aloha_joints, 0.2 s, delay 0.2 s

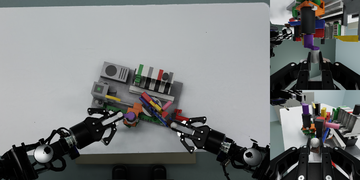R joints 44 -43 -23 81 58 50 -5, 295 -118 102, 41 88 -25, 90 -43 -1, 23. L joints -55 48 20 -103 -63 -34 -4, 326 79 171, 47 -84 -26, 87 49 0, 19. Camera 186 27 1243, 21 0 -98, -1 -100 0
[-0.963, 0.835, 0.348, -1.797, -1.104, -0.591, -0.073, 0.21, 0.775, -0.743, -0.408, 1.411, 1.011, 0.879, -0.091, 0.26]

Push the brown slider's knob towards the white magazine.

[-0.963, 0.835, 0.348, -1.797, -1.104, -0.591, -0.073, 0.00, 0.739, -0.757, -0.284, 1.314, 1.105, 0.840, -0.267, 0.00]
